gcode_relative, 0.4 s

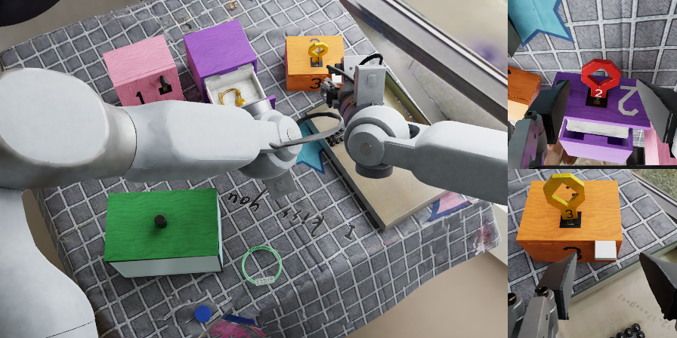R 655 -207 106, 76 -11 -64, -14 -99 0, 55. L 563 -11 103, 50 -3 -87, -20 97 -15, 60. Camera 109 68 987, 40 -7 -92, -17 -99 0

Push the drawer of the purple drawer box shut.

T1 G91 G1 X0.0 Y0.0 Z0.0 A0.0 B0.0 C0.0 S55.8
T2 G91 G1 X0.1 Y-0.6 Z0.2 A0.0 B0.0 C0.0 S60.3
